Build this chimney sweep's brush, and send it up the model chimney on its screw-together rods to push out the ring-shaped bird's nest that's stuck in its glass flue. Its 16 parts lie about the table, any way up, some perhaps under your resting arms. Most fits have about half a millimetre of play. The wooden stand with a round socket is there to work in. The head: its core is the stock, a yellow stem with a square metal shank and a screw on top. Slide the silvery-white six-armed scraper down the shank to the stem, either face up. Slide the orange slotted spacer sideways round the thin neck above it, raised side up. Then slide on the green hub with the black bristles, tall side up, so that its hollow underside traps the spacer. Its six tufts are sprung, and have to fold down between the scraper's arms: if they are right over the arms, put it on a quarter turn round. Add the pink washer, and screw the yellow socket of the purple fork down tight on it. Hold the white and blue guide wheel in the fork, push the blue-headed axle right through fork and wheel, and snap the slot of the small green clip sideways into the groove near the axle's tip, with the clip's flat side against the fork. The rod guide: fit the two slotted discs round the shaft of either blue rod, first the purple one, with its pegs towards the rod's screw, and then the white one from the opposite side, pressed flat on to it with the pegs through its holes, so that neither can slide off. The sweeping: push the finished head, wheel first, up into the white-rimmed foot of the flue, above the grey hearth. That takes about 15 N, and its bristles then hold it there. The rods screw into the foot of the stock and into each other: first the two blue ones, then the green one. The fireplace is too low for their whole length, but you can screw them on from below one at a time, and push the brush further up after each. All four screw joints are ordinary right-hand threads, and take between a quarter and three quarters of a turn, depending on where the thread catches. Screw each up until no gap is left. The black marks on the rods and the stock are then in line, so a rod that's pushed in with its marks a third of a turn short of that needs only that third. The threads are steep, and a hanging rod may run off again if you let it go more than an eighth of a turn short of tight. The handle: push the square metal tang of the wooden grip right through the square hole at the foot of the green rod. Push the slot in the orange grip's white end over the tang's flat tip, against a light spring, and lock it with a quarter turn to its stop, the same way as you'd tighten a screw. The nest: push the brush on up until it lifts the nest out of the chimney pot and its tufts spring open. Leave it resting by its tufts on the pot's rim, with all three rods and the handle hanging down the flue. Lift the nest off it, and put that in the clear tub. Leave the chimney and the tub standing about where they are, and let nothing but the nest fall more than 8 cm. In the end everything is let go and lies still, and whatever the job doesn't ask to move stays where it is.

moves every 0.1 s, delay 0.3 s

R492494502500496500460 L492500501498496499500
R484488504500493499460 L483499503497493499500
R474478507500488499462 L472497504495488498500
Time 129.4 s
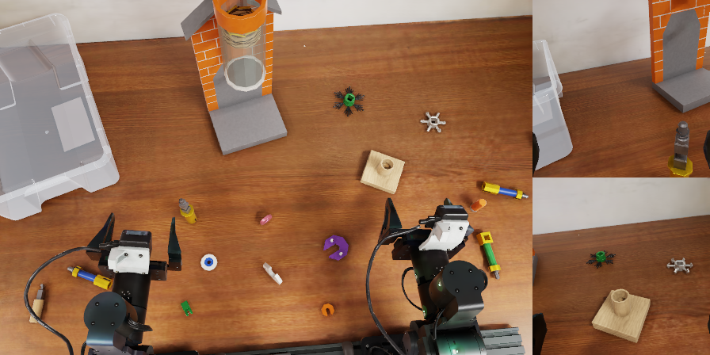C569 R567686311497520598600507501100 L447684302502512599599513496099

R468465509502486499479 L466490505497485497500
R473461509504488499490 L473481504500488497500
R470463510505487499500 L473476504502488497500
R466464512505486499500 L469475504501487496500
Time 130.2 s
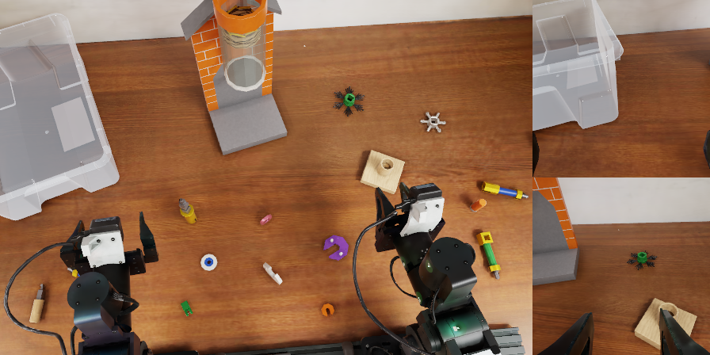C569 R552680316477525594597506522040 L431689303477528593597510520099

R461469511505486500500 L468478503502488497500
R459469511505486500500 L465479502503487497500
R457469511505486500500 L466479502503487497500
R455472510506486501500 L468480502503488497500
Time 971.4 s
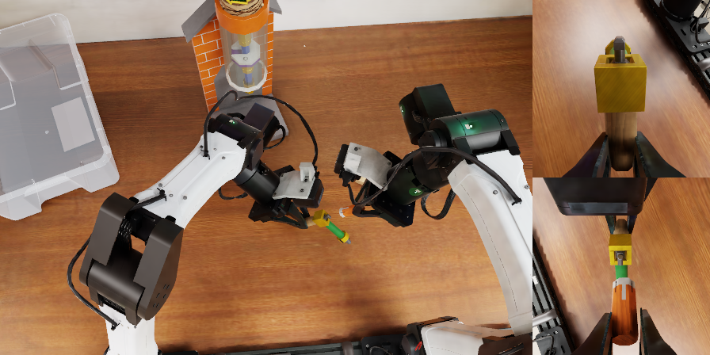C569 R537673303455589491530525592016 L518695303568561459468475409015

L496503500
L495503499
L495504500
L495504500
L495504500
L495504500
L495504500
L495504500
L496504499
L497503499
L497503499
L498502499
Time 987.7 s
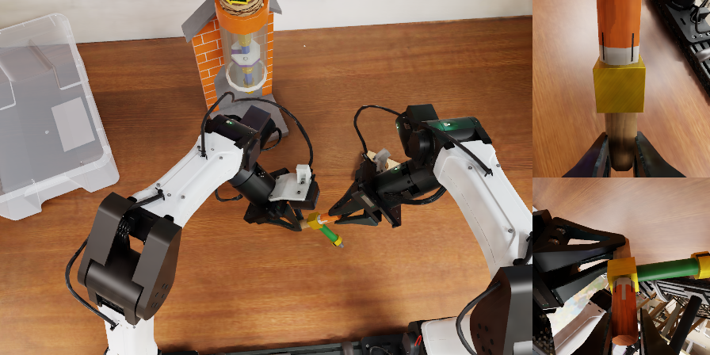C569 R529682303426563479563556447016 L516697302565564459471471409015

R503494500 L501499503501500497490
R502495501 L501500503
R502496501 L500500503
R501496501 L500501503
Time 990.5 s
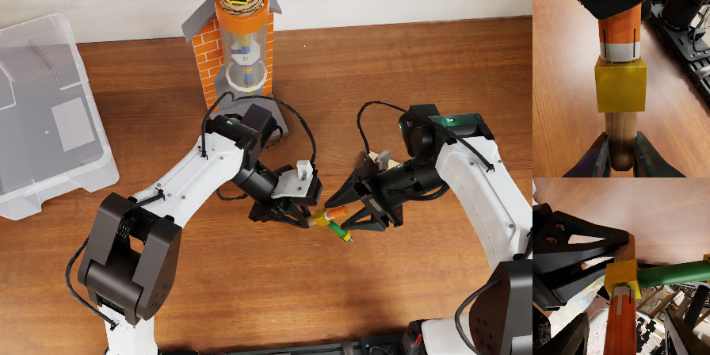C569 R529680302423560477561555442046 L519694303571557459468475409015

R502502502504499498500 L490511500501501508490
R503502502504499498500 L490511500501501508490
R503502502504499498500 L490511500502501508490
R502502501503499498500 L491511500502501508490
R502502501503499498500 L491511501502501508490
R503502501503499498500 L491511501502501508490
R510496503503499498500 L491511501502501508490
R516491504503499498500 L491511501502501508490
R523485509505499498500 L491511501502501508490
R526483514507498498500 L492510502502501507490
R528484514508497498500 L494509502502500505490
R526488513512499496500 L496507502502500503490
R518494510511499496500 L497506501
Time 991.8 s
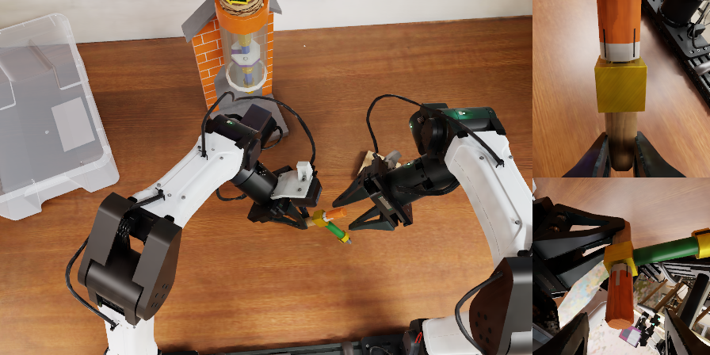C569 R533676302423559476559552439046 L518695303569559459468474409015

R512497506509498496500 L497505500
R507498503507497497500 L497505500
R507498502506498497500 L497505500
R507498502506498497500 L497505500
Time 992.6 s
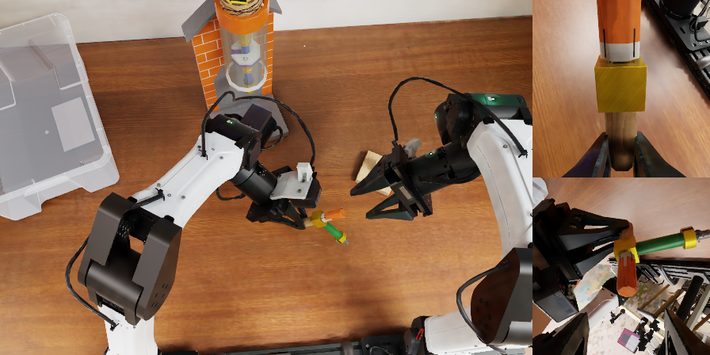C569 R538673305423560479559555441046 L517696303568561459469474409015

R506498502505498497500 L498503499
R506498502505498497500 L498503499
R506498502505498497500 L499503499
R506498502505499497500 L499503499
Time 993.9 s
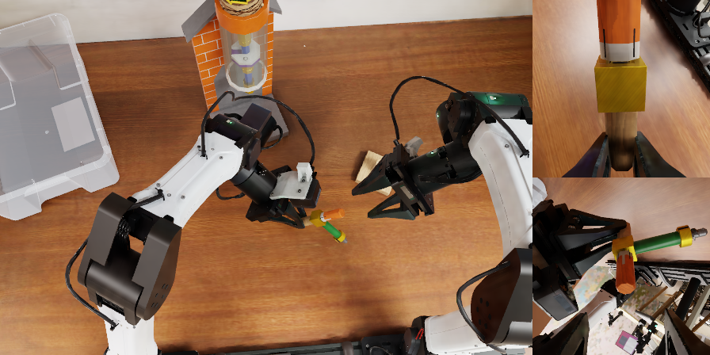C569 R539673305423561480559555442046 L517696303567562460469475408015

R504498501504499498500 L499502497
R504498501504499498500 L499502497
R503497501504499498500 L499502497
R502497501503499499500 L499502498
R501497500 L499502497
L499502498
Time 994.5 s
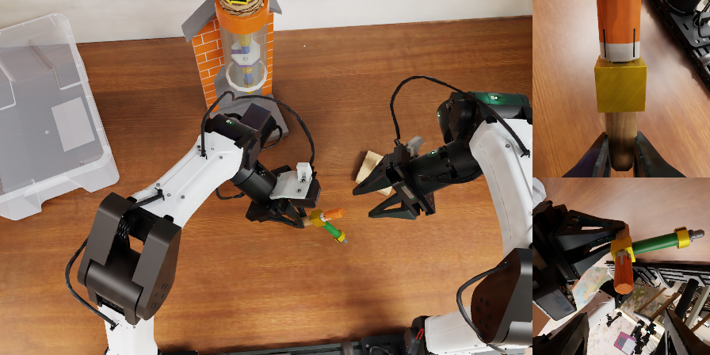C569 R540673306424562480560555443046 L517696303567562460469475408015

L499502498
L499502498
L499502498
L499502498
L499502498
L499502498
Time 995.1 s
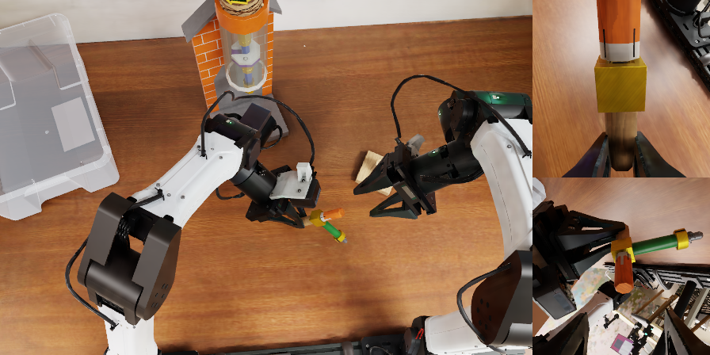C569 R540672306425563481561556444046 L517696303567562460469475408015

L499502498
L499502498
hold
hold
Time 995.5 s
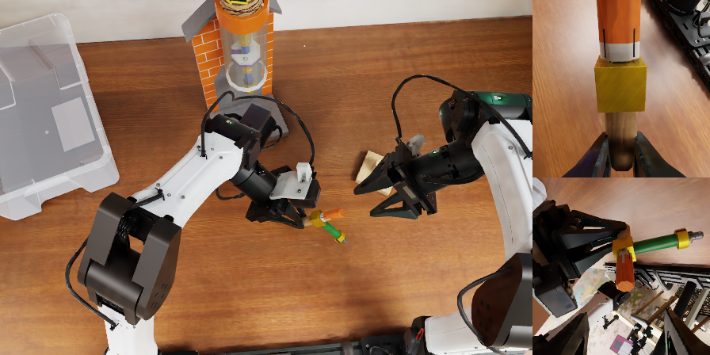C569 R540672306425563481561556444046 L517696303567562460469475408015

hold
hold
R500501502501500498500
R500501506503502494500
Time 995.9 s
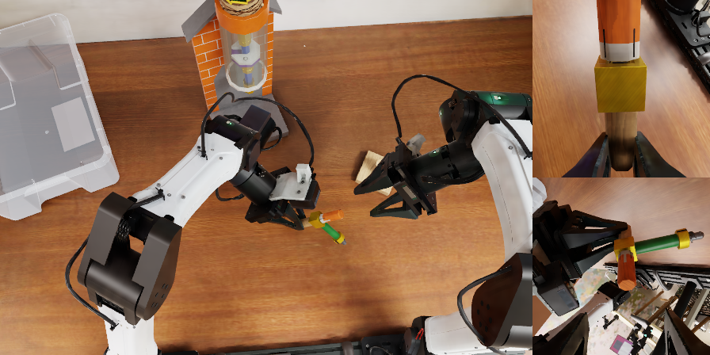C569 R540672306425563481561556444046 L517697303567562459469474409015

R499501513507504490500
R497498520509508486500
R495493524510512484500
R494488527510516485500
R494484527509519487500
R495485523507519491500
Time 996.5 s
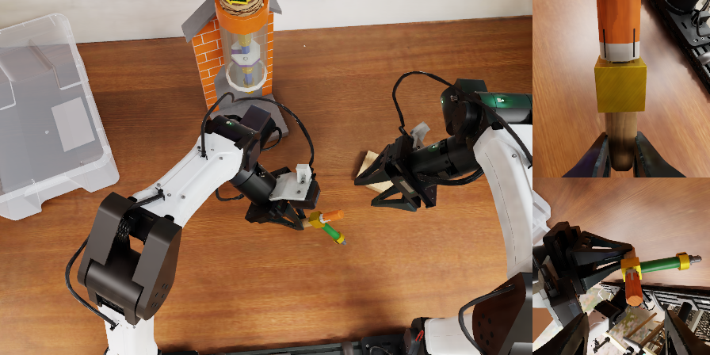C569 R540671311431572493565558450046 L517697303567562459469474409015

R496490516503516495500
R498497509499511497500
R498501505497507498500
R497502504498504499500
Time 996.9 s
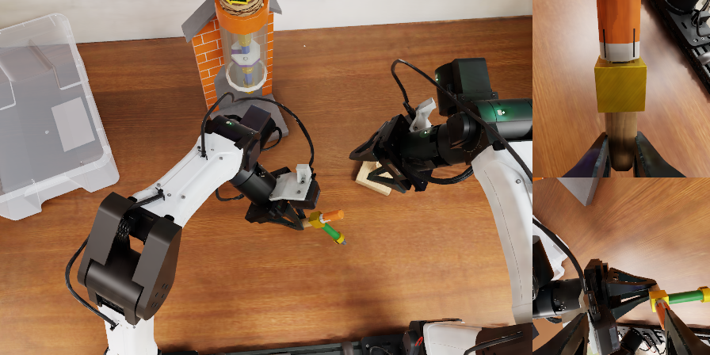C569 R538665320440579515564558450046 L517697303567562459469474409015

R496502503
R496502503
R496501503
R496501503
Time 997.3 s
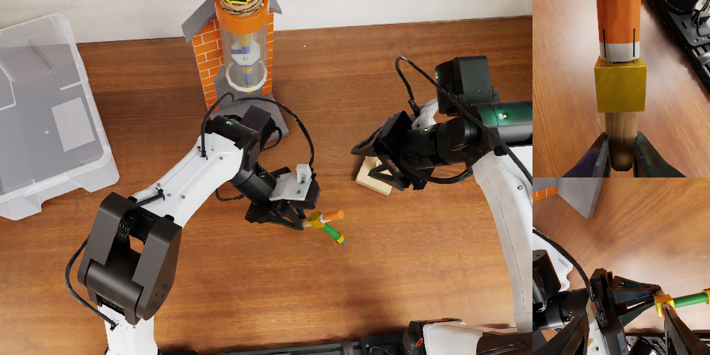C569 R539664321443580518562557445046 L517697303567562459469474409015

R496501503
R496501503
R496501503
R496501503
R497502502
R499502501
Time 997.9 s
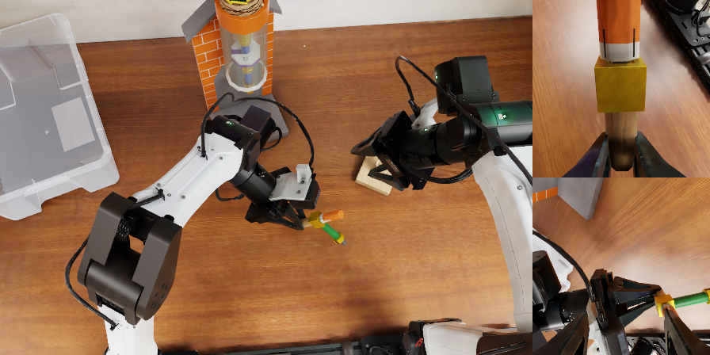C569 R539664321443580518562556445046 L517697303567562459469474409015

R499502501
R499502501
R499502501
R499502501
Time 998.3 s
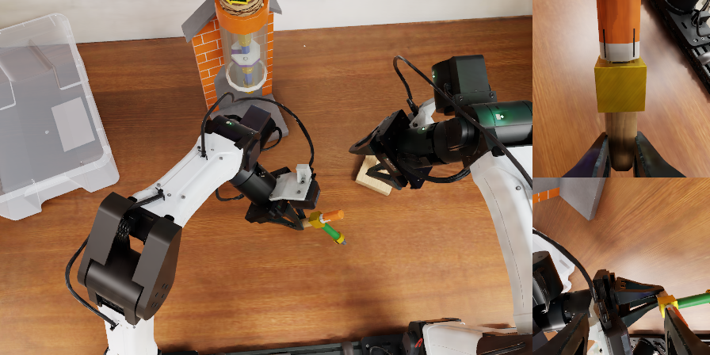C569 R538664321443580519561557445046 L517697303567562459469474409015

R499502501
R500502501
R500502501
R500502501
R500502501
R500502501 L499502500501497503490
R500502501 L499505500503493507490
R500502501 L497505501505487510490
R500502501 L497500502507482513490
L498495502508478512490
L498495502507476511490
L496496503504473509490
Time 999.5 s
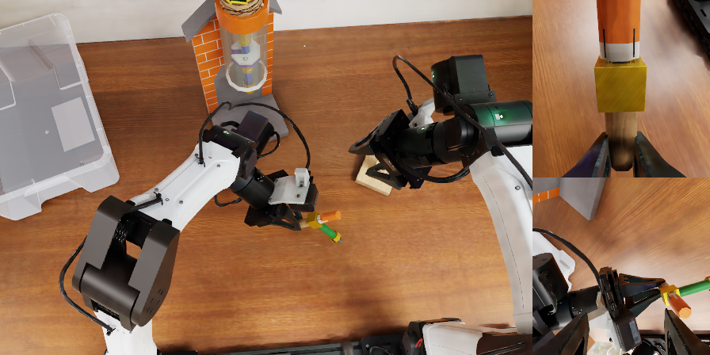C569 R538664321443580519561556445046 L515701304566568468477477405015

L496496505504472508490
L496493507504471505490
L497490507504471502490
L496488508504470499490
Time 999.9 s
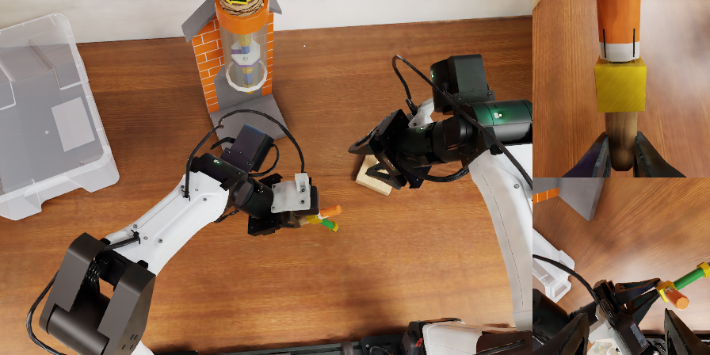C569 R538665321443580518561556444046 L515701305565575490501487401015

L496486508503470496490
L495485507503471494490
L494483508503471492490
L494482507502472490490
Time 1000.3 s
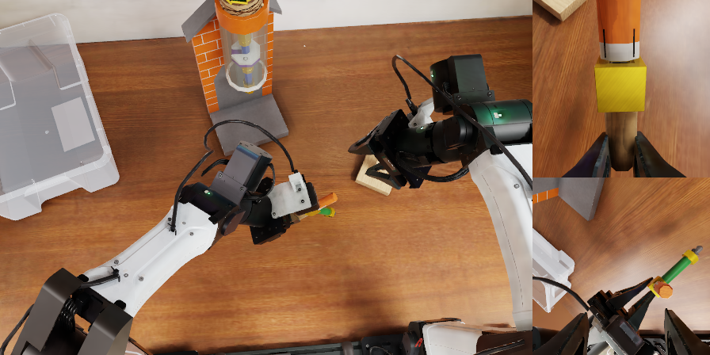C569 R538665321443580518561556444046 L514699307565575513527494404015

L493480507502472488490
L492479506502473486490
L491479505502474485490
L491478504501475483490
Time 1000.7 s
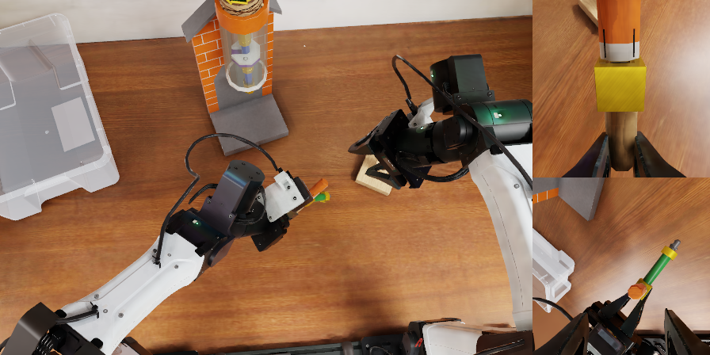C569 R538665321443580518561556444046 L512696309565568534551495414015

L490478504500475482490
L489477503500476481490
L488477502500477479490
L487476501500478478490
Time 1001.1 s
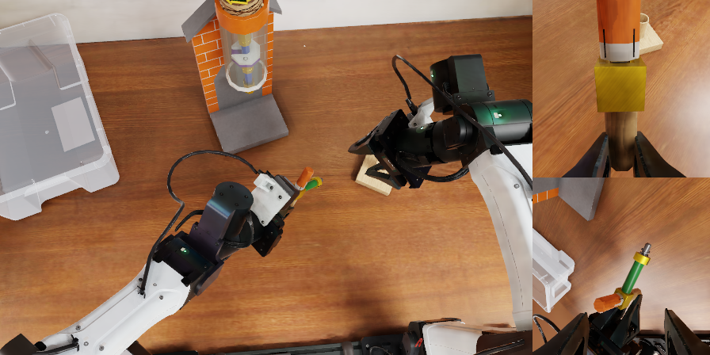C569 R538665321443580518561556444046 L510690310565556551567488427015

L486477501500479477490
R489496499500500500487 L485477500500481477490
R479493498500499499487 L484479499499482477490
R468489496499500499493 L486482499499485480490
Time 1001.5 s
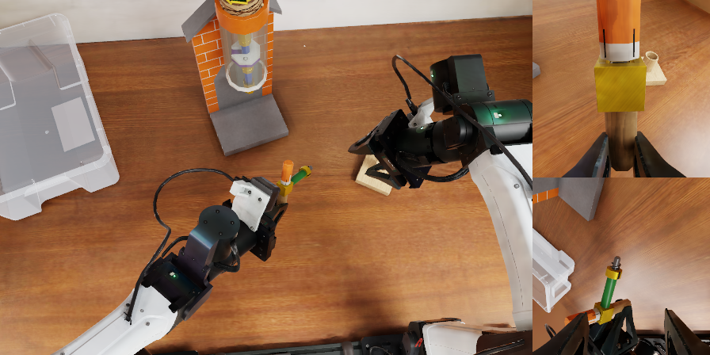C569 R538665321443580518561556444046 L507684309564541565576474441015

R464488494 L489484499499487482490
R466489494498503499500 L491486500499489485490
R467489493497504500500 L492487500500491488490
R469490493498505500500 L492487500500492489490
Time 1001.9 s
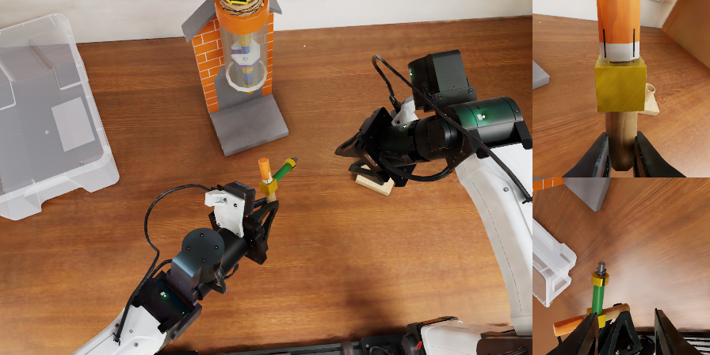C569 R530662320443580518564557448033 L503680308561527574577458452015

R472492493498505500500 L494488500501494491490
R484496495498505500500 L496489500501495493490
R488502499498505500500 L498491500501496495490
R488506500498504499500 L498491500501497496490
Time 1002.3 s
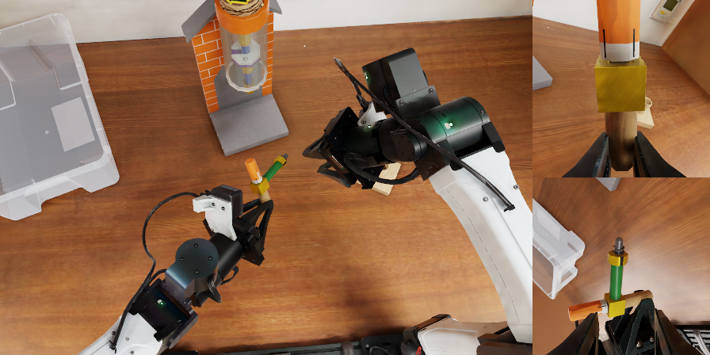C569 R517657318442580517564557449033 L501678308558522578575450458015

R486509498498503499500 L498492500502497497490
R489511498497503499500 L499491500502498497490
R494511498497503499500 L499492501502498497490
R497515498496502498500 L499492501502498497490
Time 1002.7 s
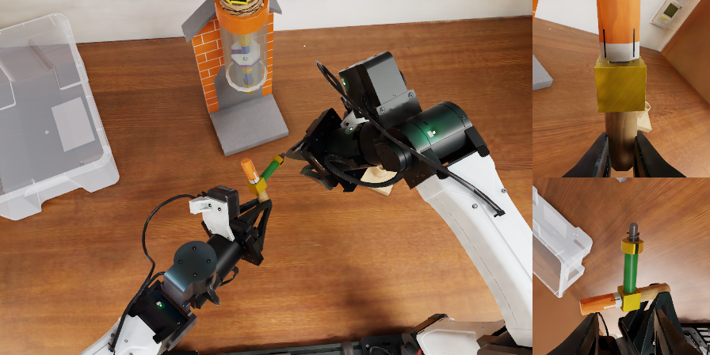C569 R511656317441579519562559448033 L500678308558521579575447459015

R498518499496501497500 L499492501502498497490
R497520498496501497500 L499493500501498498490
R497521498496501497500 L499493500501498498490
R498521497496501497500 L499493501501498497490
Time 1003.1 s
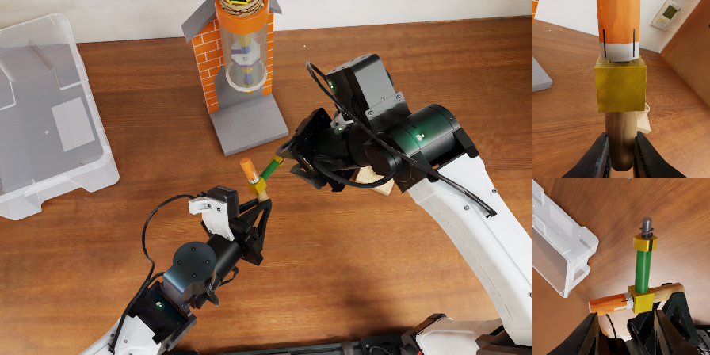C569 R508656317441578520560560447033 L500677308558520579574447459015

R500518497496501497500 L499493501501498497490
R502516496496501497500 L499493501501498498490
R503514496497501498500 L500493500501498498490
R503514496497500498500 L500493500502498498490
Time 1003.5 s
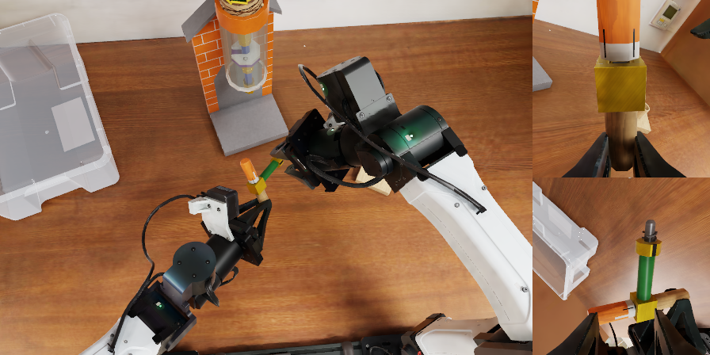C569 R506658318441578520560560447033 L500677308558520579574447459015

R503513496497500497500 L499493501502498498490
R503511496497500498500 L499493501501498498490
R503511496497500498500 L499493501501498498490
R503511496497500498500 L499493501501498498490
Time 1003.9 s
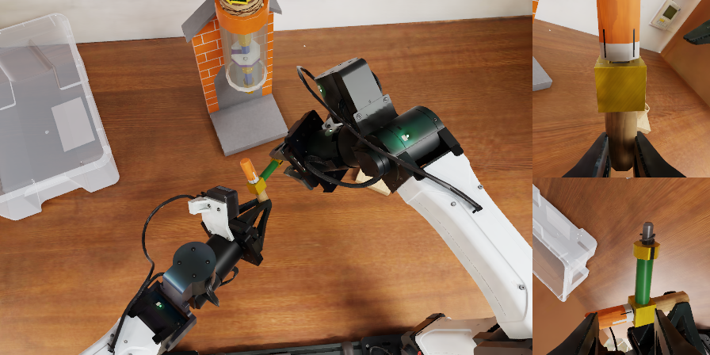C569 R505659318441578520560559446033 L500677308558520579574447459015

R503511496497500498500 L499493501501498498490
R503511496497500498500 L499493501501498497490
R503511496497500498500 L499493501501498498490
R503510496498500498500 L500493500501498498490
R502506497 L500493500502498498490
R502503498 L499493501502498498490
L499493501501498498490
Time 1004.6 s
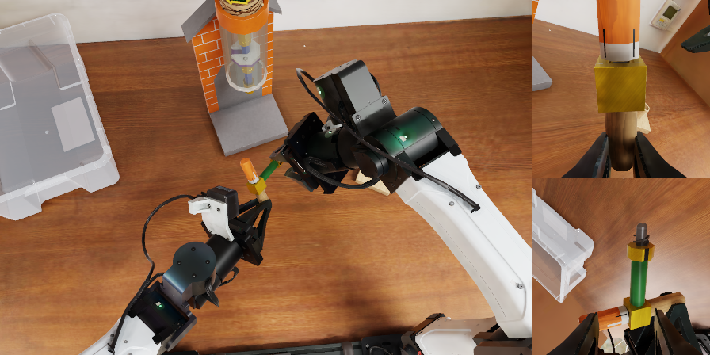C569 R506661318442579519561558445033 L500677308558520579574447459015

L499493501501498498490
L499493501501498498490
L500493500501498498490
L500493500501498498490
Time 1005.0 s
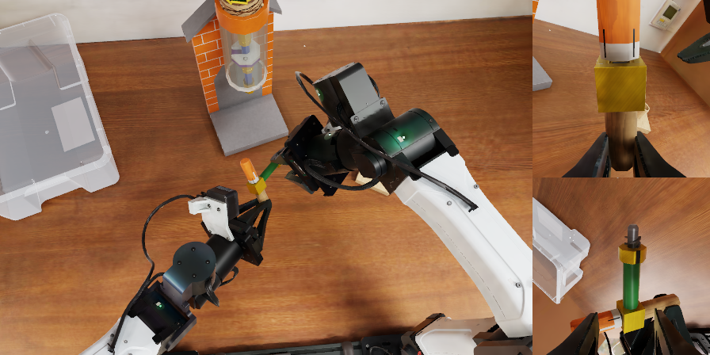C569 R506662317442580518561557445033 L500677308558520579574447459015

R500498500 L499493501501498498490
R500498500 L499493501501498498490
R500498500 L499493501501498498490
R500498500 L499493501501498498490
R500497500 L499493501501498498490
R500497499 L499493501502498498490
R500497500 L500494500
R500498500 L501495500
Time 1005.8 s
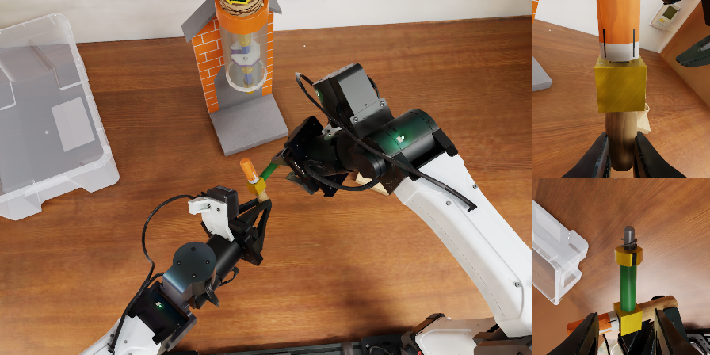C569 R506662317443580518561556444033 L500677308558520579574447459015

R500498500 L501495500
R500497499 L500495500
R500497500 L501495500
R500497500 L501496500
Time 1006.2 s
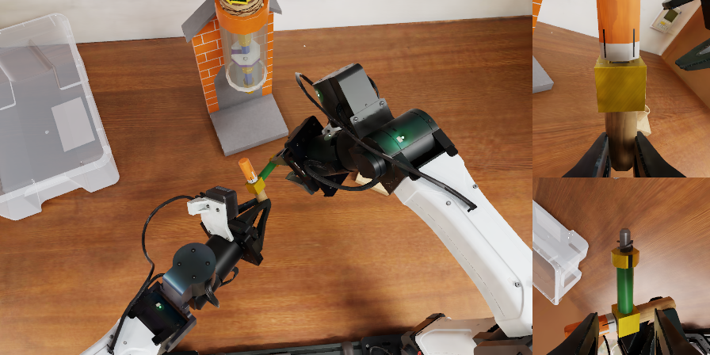C569 R506662317443580518561556444033 L500677308557520580575447460015

R500497500 L501496500
R500497500 L501496500
R500497500 L501496501
R500497500 L501496501
R500497500 L501496500
R500498499 L501496500
R500498500 L501496500
R500498500 L501496500
R497502501 L501496500
R495507503 L501496501
R493512504 L500497501
R493517503
R495515502497500498500
R495517502496500498500
